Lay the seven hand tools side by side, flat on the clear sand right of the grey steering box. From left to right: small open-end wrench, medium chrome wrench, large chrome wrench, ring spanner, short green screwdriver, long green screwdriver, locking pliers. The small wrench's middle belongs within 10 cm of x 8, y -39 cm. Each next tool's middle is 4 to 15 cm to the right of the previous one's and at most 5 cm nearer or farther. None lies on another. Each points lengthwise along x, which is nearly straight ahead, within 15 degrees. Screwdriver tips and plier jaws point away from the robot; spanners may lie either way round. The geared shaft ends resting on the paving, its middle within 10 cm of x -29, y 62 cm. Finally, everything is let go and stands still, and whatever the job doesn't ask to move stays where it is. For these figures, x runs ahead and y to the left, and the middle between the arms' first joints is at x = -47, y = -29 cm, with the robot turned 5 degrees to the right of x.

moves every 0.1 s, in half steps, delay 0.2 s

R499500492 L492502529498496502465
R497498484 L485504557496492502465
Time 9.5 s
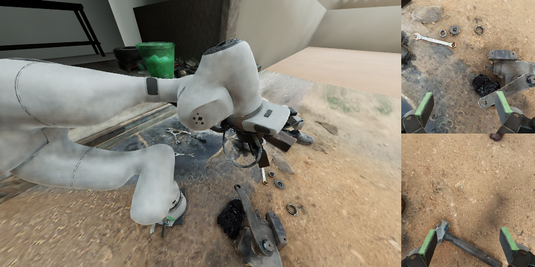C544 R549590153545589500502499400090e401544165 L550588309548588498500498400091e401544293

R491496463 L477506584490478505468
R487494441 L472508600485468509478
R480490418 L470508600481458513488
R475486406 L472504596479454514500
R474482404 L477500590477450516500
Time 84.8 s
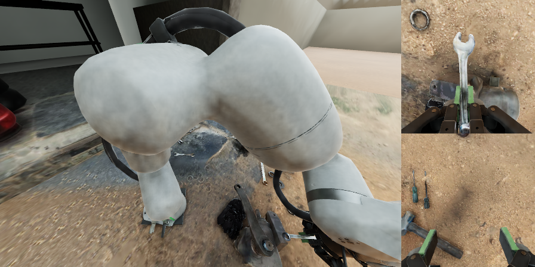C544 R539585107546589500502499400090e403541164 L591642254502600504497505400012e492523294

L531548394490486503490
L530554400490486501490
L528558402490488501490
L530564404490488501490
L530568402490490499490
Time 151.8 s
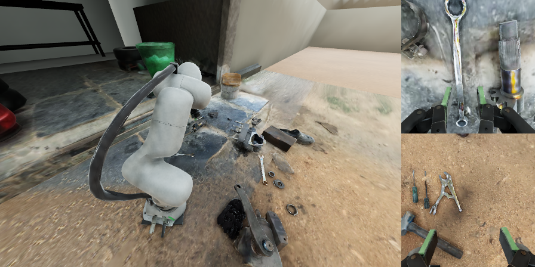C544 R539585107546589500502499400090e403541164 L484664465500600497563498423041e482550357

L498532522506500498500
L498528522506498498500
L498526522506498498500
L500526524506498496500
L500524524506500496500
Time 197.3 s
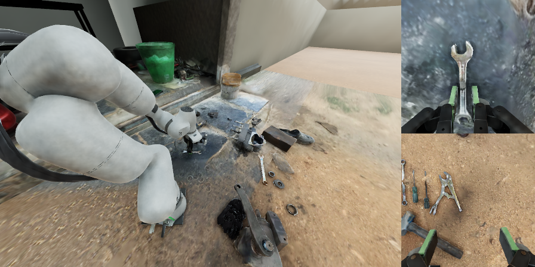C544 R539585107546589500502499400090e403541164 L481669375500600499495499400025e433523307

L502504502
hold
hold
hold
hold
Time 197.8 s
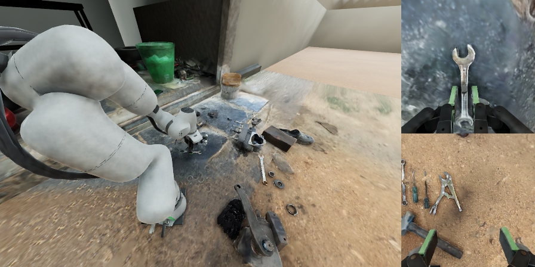C544 R539585107546589500502499400090e403541164 L482670375500600500494500400025e434523308

hold
L500500500
L500502500
L500504500
L500506500
L500508498
L500500500
L500500500
hold
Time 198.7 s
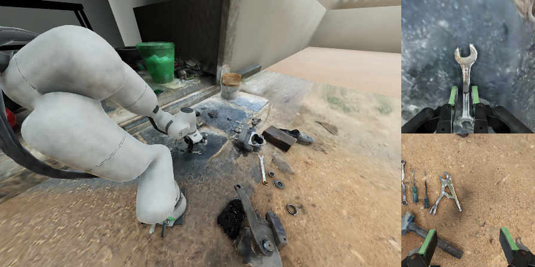C544 R539585107546589500502499400090e403541164 L482670376501600500495500400025e435523309

hold
L500502500500500500491
L500502500500500500491
L500502500500500500477
L500502498500500500484
L500502498500500500486
L500502498500500500486
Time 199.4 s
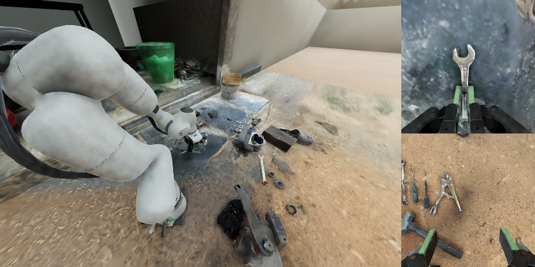C544 R539585107546589500502499400090e403541164 L482670376501600501495501400013e434523308

L500502498500500500487
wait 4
L498480494
L499460492498502502490
L499430492
L498406494
L498418500
L496438500500496494490
L494462496500496494490
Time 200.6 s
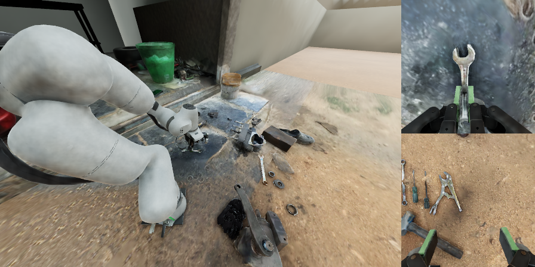C544 R539585107546589500502499400090e403541164 L483662376498600500493500400013e429524303

L493476493
L493484491
L493488491
L493490491
L494492494
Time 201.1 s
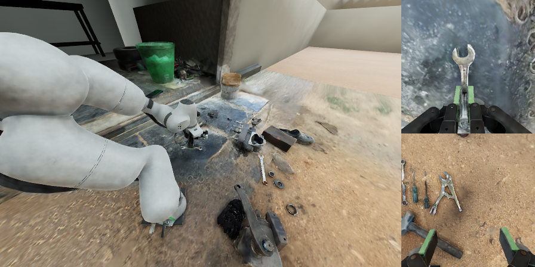C544 R539585107546589500502499400090e403541164 L482658376500600500494500400013e422527298

L498496496
hold
hold
hold
hold
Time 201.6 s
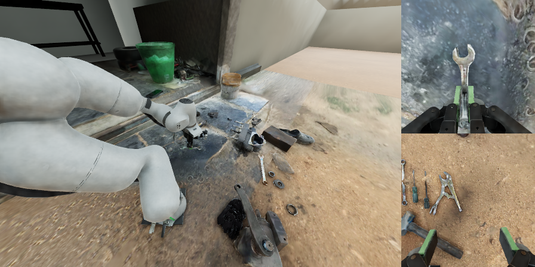C544 R539585107546589500502499400090e403541164 L482657375501600500495500400013e421528296

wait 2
L526484500
L552468500
L577462490
L594462481
L600468476
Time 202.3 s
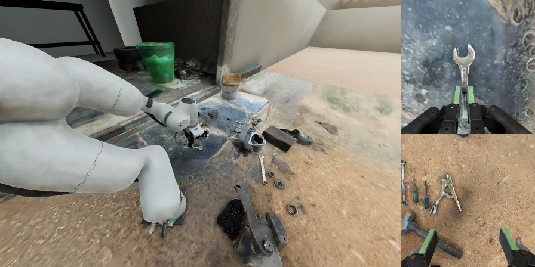C544 R539585107546589500502499400090e403541164 L486655374500600501494501400013e421528297

L601474472
L601480472496496500490
L599484472496496502490
L596488474496496502490
L595490469496496502490
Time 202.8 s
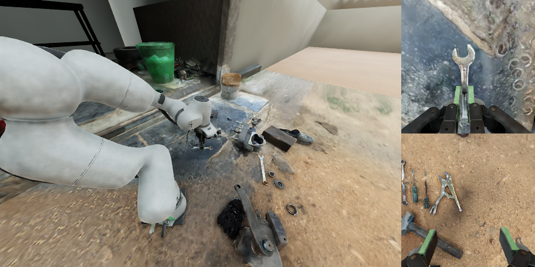C544 R539585107546589500502499400090e403541164 L504650368501600502495502400013e424526301

L595490467496496502490
L595492463
L594492459
L594492453498496500490
L592492451
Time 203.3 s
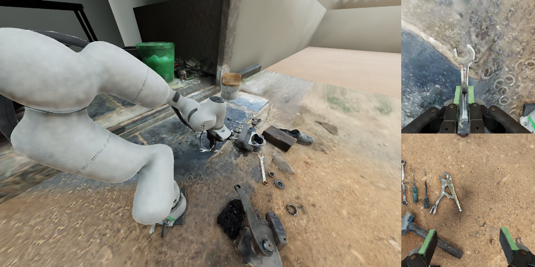C544 R539585107546589500502499400090e403541164 L521648359500600500496500400013e432524307

L591490445498494500490
L589490443
L589492441
L585492437
L585492435498496498490
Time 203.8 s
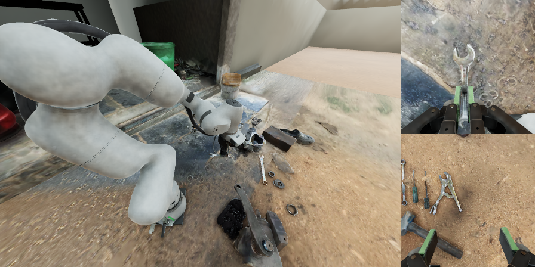C544 R539585107546589500502499400090e403541164 L533646349499600500497500400013e438522309

L584492432
L584492430498494498490
L582492428498494498490
L582492428
L580492426
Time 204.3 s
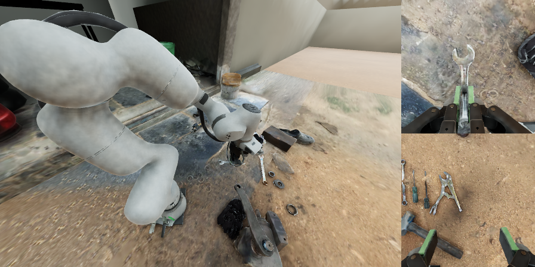C544 R539585107546589500502499400090e403541164 L545644335499600500499500400013e445520309

L580492424
L578494422498494498490
L579494420498494498490
L577494420
L577494418
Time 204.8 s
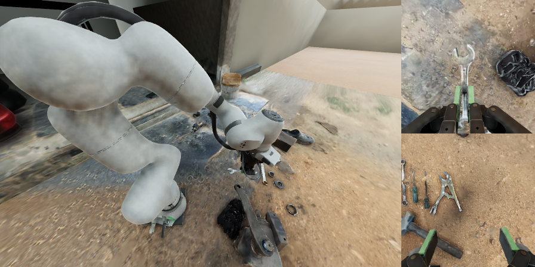C544 R539585107546589500502499400090e403541164 L556642321500600501500501400013e453519308

L577494418
L575494416498496500490
L573494416498494500490
L573496414498494502490
L571496411496494502490
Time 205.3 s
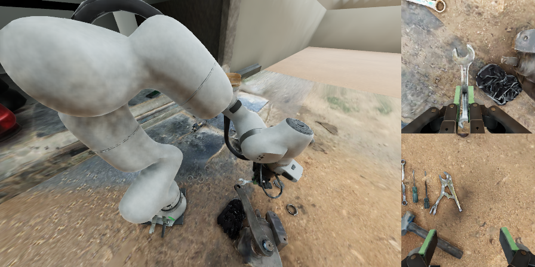C544 R539585107546589500502499400090e403541164 L566640306501600501502501400013e461518305

L569498411496496502490
L567498411
L567500411498496504490
L567500409498494504490
L567502409498494504490
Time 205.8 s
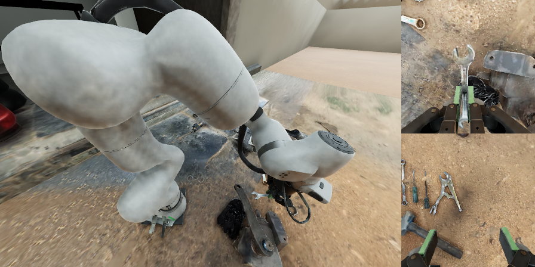C544 R539585107546589500502499400090e403541164 L577638289501600501503501400013e471518299

L568504407498496504490
L566506407
L564510405498496502490
L564514405498494502490
L562516403498494502490
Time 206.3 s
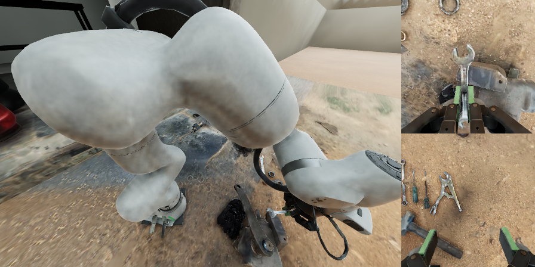C544 R539585107546589500502499400090e403541164 L586638273501600501505501400013e480520292

L560520402496496504490
L560524402496496504490
L558528402498496504490
L552540404498496504490
L546552403498496504490
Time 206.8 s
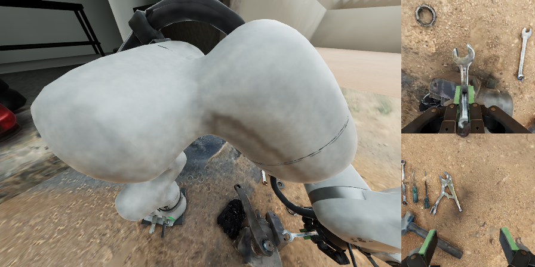C544 R539585107546589500502499400090e403541164 L593640258501600501506501400013e488523285

L542558407498496502490
L533570414496496502490
L528580422496496500490
L524588430496496498490
L523594436496496498490
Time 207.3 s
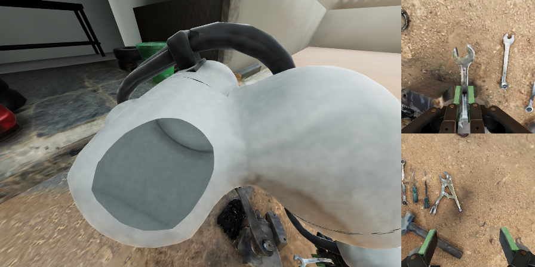C544 R539585107546589500502499400090e403541164 L596649244499600502507502400013e497528277

L521598439494496498490
L523602444494496498490
L524600454494496496490
L523594462494498496490
L522580470494498496490
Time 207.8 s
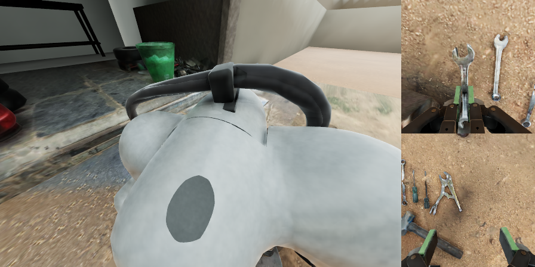C544 R539585107546589500502499400090e403541164 L596666235498600502508502400013e505535270

L522566476494498496490
L524554480494498496490
L524540482494498496490
L521536484494498496490
L521534486494498496490
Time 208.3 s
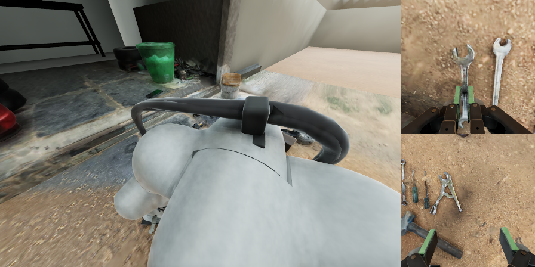C544 R539585107546589500502499400090e403541164 L596675233498600502508502400013e509539266

L519534485494498496490e524522496
L519534485494498496490
L519530487494498496490
L521530494
L523530494
